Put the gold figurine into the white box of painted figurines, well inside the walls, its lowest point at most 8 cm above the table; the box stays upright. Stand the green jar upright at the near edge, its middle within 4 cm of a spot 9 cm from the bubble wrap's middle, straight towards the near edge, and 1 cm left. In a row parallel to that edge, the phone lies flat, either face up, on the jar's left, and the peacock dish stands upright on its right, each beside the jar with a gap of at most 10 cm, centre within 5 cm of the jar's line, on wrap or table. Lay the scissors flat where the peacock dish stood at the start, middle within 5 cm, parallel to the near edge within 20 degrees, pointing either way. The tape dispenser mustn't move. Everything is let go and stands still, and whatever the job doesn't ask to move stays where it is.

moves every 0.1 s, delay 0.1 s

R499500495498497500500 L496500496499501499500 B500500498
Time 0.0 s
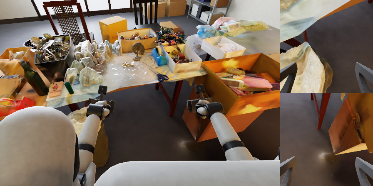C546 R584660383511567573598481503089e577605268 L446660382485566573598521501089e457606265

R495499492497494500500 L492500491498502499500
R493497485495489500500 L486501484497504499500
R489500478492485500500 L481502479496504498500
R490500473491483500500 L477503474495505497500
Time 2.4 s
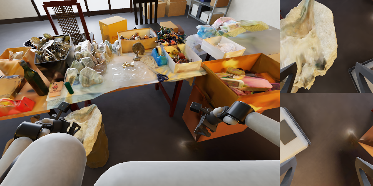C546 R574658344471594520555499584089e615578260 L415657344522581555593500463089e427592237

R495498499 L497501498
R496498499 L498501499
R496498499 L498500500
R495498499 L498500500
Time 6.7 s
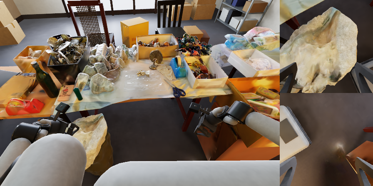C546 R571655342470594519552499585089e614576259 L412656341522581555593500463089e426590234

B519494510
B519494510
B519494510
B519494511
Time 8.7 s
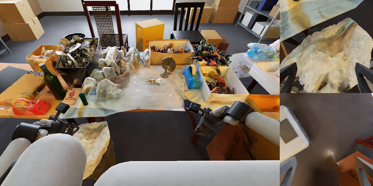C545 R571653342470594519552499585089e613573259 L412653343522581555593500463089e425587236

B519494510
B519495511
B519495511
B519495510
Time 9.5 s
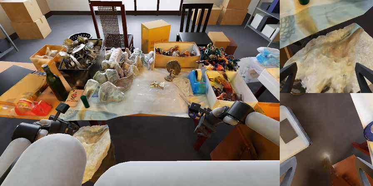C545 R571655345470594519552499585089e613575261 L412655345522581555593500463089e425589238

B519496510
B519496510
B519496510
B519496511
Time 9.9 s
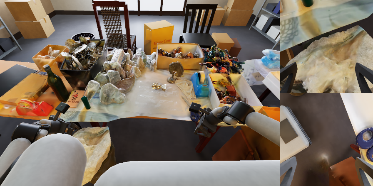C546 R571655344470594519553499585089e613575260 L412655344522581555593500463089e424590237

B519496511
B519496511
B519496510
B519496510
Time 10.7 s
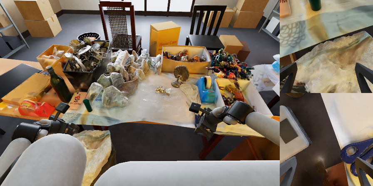C545 R569653343470594519552499585089e611573260 L410653343522581555593500463089e422588236

B519496511
B519496510
B519496510
B519496510
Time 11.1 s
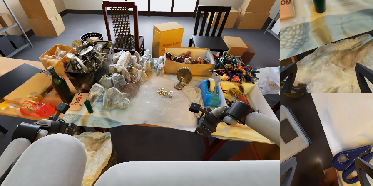C546 R571655344470594519552499585089e613575260 L412655344522581555593500463089e424589237

B519496510
B519496511
B519496511
B519496511
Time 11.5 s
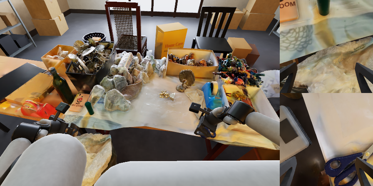C546 R572654343470594519553499585089e614574260 L413654344522581554593500462089e425589237

B520496510
B520496510
B520496510
B519496510
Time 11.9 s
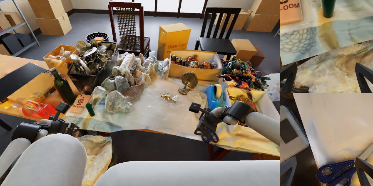C546 R572655343470594519553499585089e613576260 L413655345523581554592500462089e425590238

B519496510
B519496511
B519496511
B520496511
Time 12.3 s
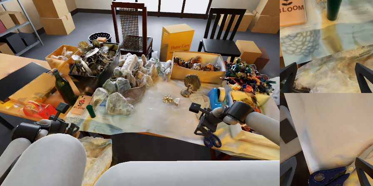C547 R572656340470594519553499585089e613576257 L413656342522581554593500462089e425591235

B519496510
B519496510
B519496510
B519496510
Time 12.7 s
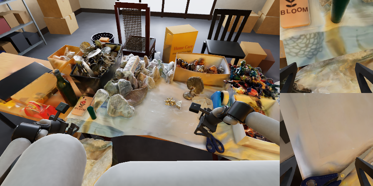C546 R573657344470594519552499585089e615577261 L414657344522581555593500463089e426592237

B520496510
B520496511
B520496511
B520496511
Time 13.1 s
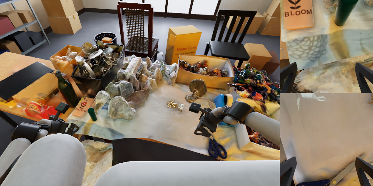C546 R573655339470594519553499585089e614575255 L414655340522581554593500462089e426590233

B519496510
B519496510
B519496510
B519496511
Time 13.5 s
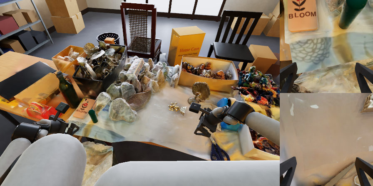C545 R572655342470594519553499585089e612575258 L413655344523581554592500462089e424590237

B519496511
B519496511
B519496510
B520496510
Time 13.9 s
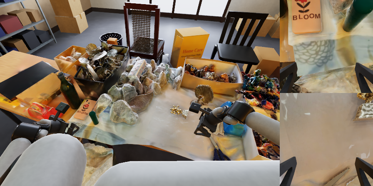C546 R570652338470594519553499585089e611572254 L411652339523581554593500462089e423586232

B520496510
B520496511
B520495511
B519495511
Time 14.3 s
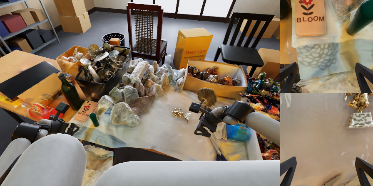C546 R572652340470594519553499585089e613572256 L413652341523581554592500462089e424586234

B519495510
B519496510
B519496510
B519496510
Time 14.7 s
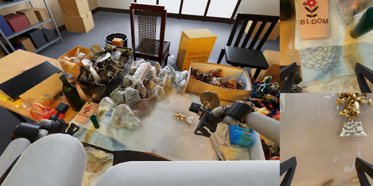C545 R571655344470594519553499585089e612575260 L412655345522581554593500462089e424590237

B519496510
B520496511
B520496511
B520496511
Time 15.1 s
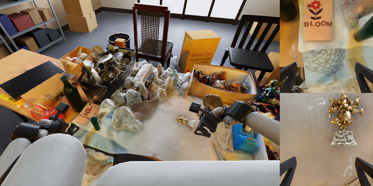C546 R572655344470594519553499585089e613575260 L413655345522581554593500462089e425590238

B520496510
B519496510
B519495510
B514497507
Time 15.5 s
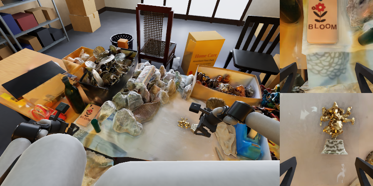C546 R571657344470594519553499585089e612577260 L412657346522581554593500462089e424591239

B510498504
B505499502
hold
hold
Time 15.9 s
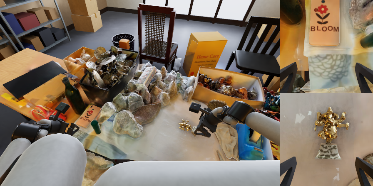C546 R572656341471594519554499584089e612576257 L413656344523581554592500461089e423591237

hold
R498503501499500500482 L503504508499501501500
R498505503499500500482 L506509515497501501500
R497507504500500500490 L509513525496501502500
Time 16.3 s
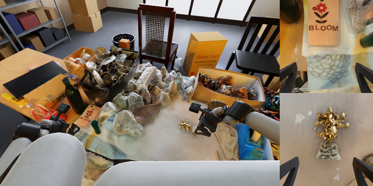C546 R572657342471594519554500584076e612577257 L414659345524582552592498460089e423591239

R496507504 L506510534497500504500
R496506503 L505506528498500503500
R496505504500501500500 L507507527498500502500
R497506505 L505511528496499503500
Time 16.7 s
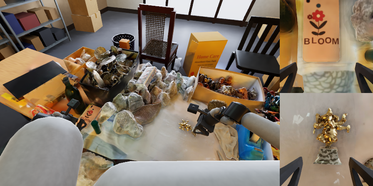C546 R571659343471594519554500584070e610579259 L417664354522585547591499459089e424590252

R496505504 L509510525497500501500
R497505503 L508504525499500501500
R498505504 L505505521498500502500
R498504503 L505504515
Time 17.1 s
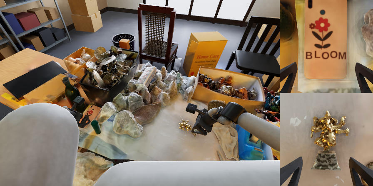C546 R570661344471594519555500584070e608580260 L419669362519588543592500460089e427589263

R497508502 L508503510
R496511502 L503506504
R495512501 L502509500
R495509502 L504507501
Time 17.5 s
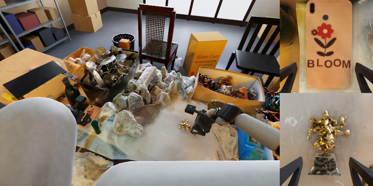C546 R569664345472594519555500583070e607582261 L419671365519589542592500460089e430589268

R496507503 L503504503
R497507503 L502504503
R496507502 L502504502
R496507502 L503505502
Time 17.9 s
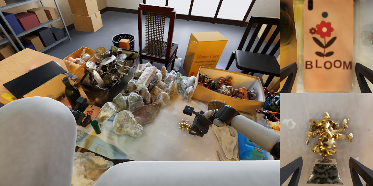C546 R568667345471594519555500583070e605584261 L419673365519589542592500460089e431589268

R498505502 L503503502
R499502502 L503501502
L503499502
L503499502
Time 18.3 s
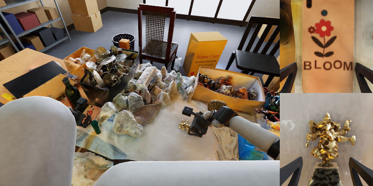C546 R567669346471594519555500584070e604585262 L420674364519589542592500460089e431590269

L502499502
L502500501
L502499502
L501499502
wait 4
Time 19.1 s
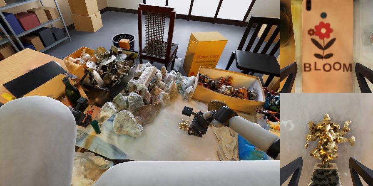C546 R567669346471594519555500584070e604585262 L420674365519589542591500459089e431590269

R500500500500500500460 L501501500500500500460
R500500500500500500460 L501500500500500500460
R500500500500500500460 L500500500500500500460
R500500500500500500462 L500501499500500500460
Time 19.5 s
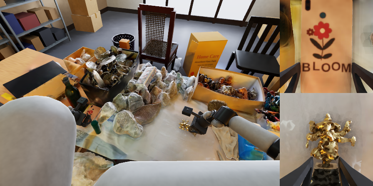C546 R567669346471594519555500584038e604585262 L420674365519589542591500459078e431590269

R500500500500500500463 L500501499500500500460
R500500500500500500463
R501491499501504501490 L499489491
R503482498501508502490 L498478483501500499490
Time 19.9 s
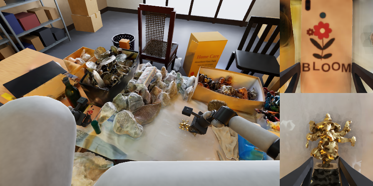C546 R567669346471594519555500583038e604585261 L421673365520588543591500459077e430589268

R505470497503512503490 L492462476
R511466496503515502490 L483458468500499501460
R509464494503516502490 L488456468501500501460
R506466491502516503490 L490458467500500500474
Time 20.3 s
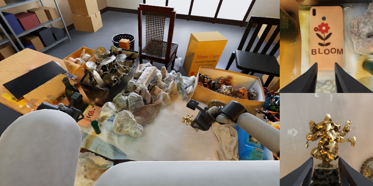C546 R569656346471591529569499573038e607584257 L419656359521586547591500458017e423588256

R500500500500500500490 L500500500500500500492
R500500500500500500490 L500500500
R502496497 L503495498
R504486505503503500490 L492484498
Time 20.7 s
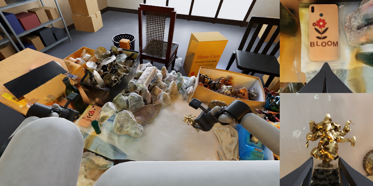C546 R569653344472591531574501567038e607585254 L419651355523585547591499458000e420586250

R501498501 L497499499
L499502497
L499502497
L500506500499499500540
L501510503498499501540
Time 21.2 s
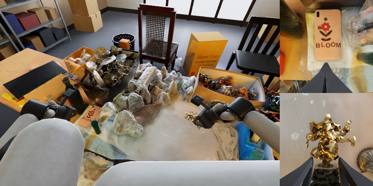C546 R570650345472590533575499566038e607585253 L418648355521585548591501458004e419585250

L503516506497499501540
L502513511497499502540
L501514515497499503540
L503517516496499503535
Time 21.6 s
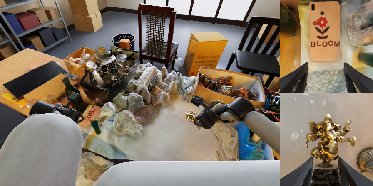C546 R570650345472590533575499566038e607585253 L420656356520588543591499458063e421585255

L504519517495498503518
L505518518496498503507
L504514517497499502500
L504512515497499502500
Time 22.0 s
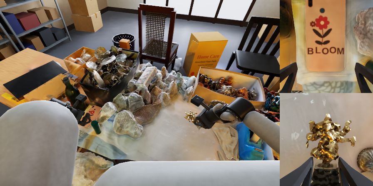C546 R570650345472590533575499566038e607585253 L421665360516592536592500460089e425586265

L502505511
L504503511500500501500
L502506509499500501500
L503505506
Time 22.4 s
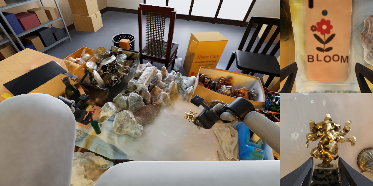C546 R570650345472590533575499566038e607585253 L421669363513593533592501461089e429586271

L505503505
L501504504
L500506503
L501507502
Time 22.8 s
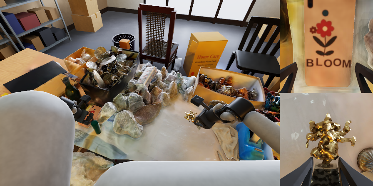C546 R570650345472590533575499566038e607585253 L422671364513594533592501461089e430586273

L502506503
L502506502
L502503502
L502500502
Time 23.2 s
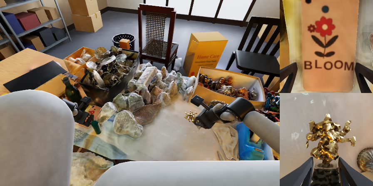C546 R570650345472590533575499566038e607585253 L422675364513594532592500462089e432587274

L501498503
L501498503
L501498503
L501499502
L501499502
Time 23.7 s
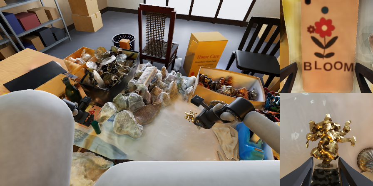C546 R570650345472590533575499566038e607585253 L422675364513594533592501461089e432587274

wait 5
L501501499
L502501499
L502502499
L501503499
L500502500
L500503499
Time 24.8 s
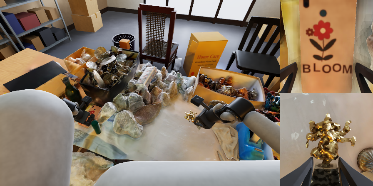C546 R570650345472590533575499566038e607585253 L423675365514593533592500461089e432587275

L499503499
L499503499
L499503499
L500500500
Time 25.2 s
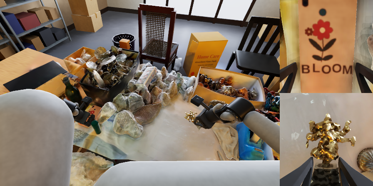C546 R570650345472590533575499566038e607585253 L423675365514593533592500461089e433587275

hold
hold
L499501499
L499501499500500500460
L500501499500500500460
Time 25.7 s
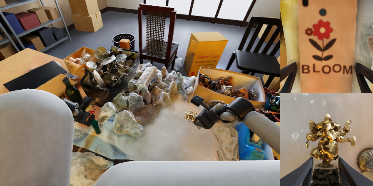C546 R570650345472590533575499566038e607585253 L423675365514593533592500461084e433587275

L500501499500500500460
L499500500500500500460
L499499500500500500460
L495488493
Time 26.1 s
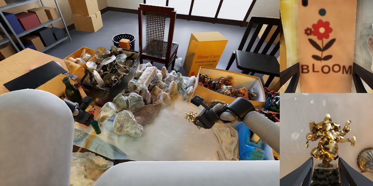C546 R570650345472590533575499566038e607585253 L423675365514593533592500461078e432587274

L491477485
L486461479501500500490
L481453474502500500490
L483449474
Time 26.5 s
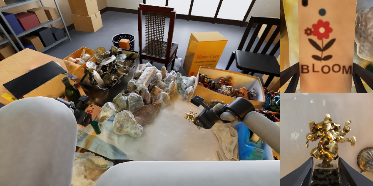C546 R570650345472590533575499566038e607585253 L423668360516593533592498460078e427586267

L485450473502500501490
L490461477
L493471480
L498488486
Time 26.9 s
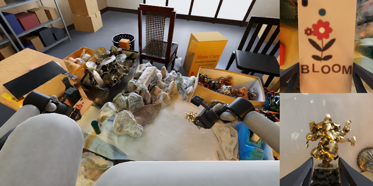C546 R570650345472590533575499566038e607585253 L417645352515591538592501460078e416580253

L502496494
L501500498
L502498500
L501497501
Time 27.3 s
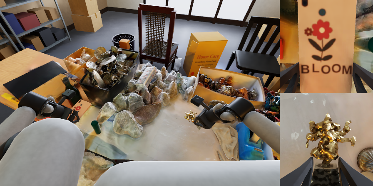C546 R570650345472590533575499566038e607585253 L416645349515592536592501460078e415579250

L501498501
L501498501
L500498501
L500498501
L500498501
L500498501
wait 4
